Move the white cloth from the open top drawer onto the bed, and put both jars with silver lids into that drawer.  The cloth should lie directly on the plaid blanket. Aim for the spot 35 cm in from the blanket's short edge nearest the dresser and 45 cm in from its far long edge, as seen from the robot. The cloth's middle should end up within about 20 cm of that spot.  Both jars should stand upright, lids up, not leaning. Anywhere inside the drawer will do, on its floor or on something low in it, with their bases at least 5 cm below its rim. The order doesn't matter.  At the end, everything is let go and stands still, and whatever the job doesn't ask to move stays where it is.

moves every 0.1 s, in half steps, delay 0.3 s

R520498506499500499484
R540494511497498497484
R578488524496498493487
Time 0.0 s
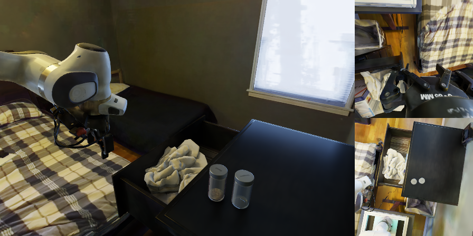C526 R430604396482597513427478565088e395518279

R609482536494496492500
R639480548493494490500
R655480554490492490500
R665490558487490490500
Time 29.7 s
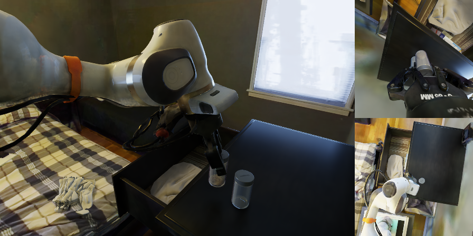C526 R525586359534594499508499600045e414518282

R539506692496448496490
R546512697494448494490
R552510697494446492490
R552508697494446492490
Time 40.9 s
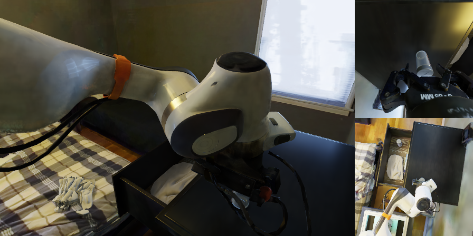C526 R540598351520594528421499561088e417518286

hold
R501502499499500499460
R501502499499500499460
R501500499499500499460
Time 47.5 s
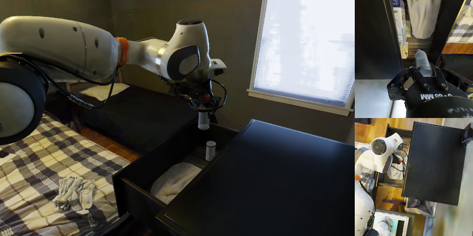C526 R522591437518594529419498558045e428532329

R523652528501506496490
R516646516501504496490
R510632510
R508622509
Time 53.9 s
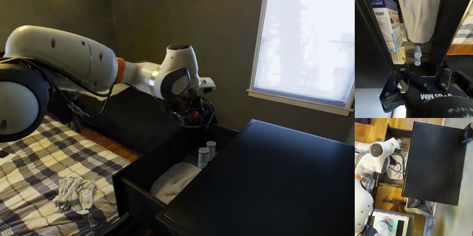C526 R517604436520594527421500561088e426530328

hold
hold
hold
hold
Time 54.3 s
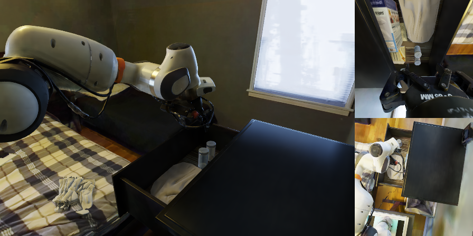C526 R517604436520594527421500561088e426530328

hold
hold
hold
hold
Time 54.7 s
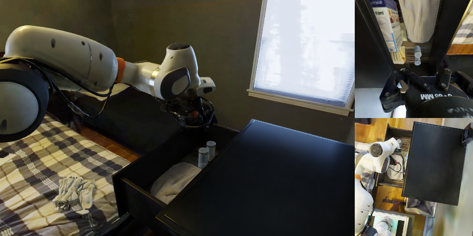C526 R517604436520594527421500561088e426530328

hold
hold
hold
hold
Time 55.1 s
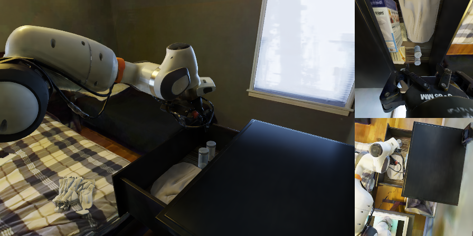C526 R517604436520594527421500561088e426530328

done
